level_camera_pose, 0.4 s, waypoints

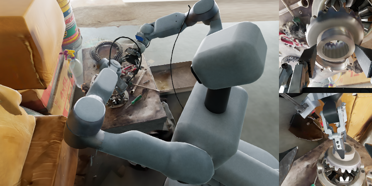R -88 766 726, -45 42 -79, -88 -6 48, 101. L -150 844 694, -7 90 43, -68 27 -68, 57. Camera 1016, 0 79 61, 100 0 0
R478692431455542421412494548101 L462711424493590543432527432057

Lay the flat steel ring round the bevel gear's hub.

R478691434454542422412494548101 L461713424482593532428510432015
